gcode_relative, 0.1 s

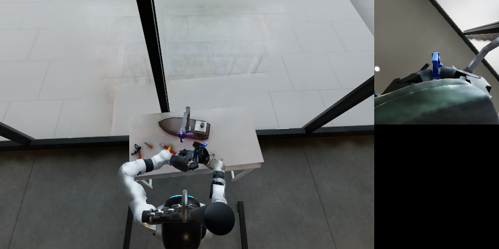R 304 -95 224, 9 -12 99, 71 70 2, 10, tips -28 78 129, -22 89 127, -57 44 58. L 274 -61 223, 58 -72 -38, -76 -65 7, 16, tips 22 67 120, 22 86 124, 50 34 46. Camera 26 -8 1100, 42 -2 -91, -2 -100 1

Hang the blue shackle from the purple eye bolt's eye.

T1 G91 G1 X0.0 Y0.0 Z0.0 A0.0 B0.0 C0.0 S0.0
T2 G91 G1 X-0.3 Y0.8 Z-0.3 A0.9 B-1.1 C1.2 S0.0
